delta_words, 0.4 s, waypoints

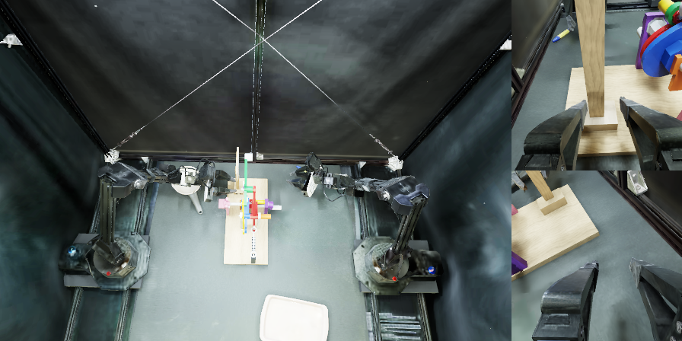R 167 1194 542, -83 47 30, 43 19 89, 30. L -56 1190 504, 97 26 -3, -3 0 -100, 34. Camera 1249, 2 90 43, 100 -2 0

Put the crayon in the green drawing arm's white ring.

R right 112 down 16 away 16 tipaway 7 cw 3 tipright 5 close 1 L left 26 up 2 away 6 ccw 1 close 1
